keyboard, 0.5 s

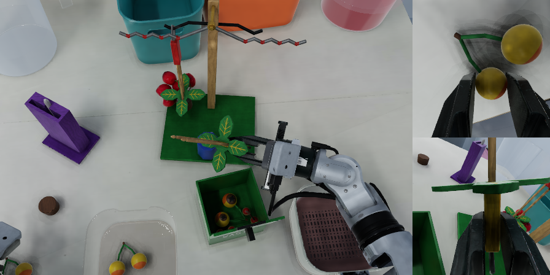R 44 542 262, -94 13 32, 22 -49 84, 12. L -348 668 59, 0 100 -1, 91 0 -41, 27. Camera 682, 0 89 45, 100 0 0

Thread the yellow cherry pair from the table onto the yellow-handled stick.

R> x12 L> d38 r90 w20 i8 e9 l3 x3
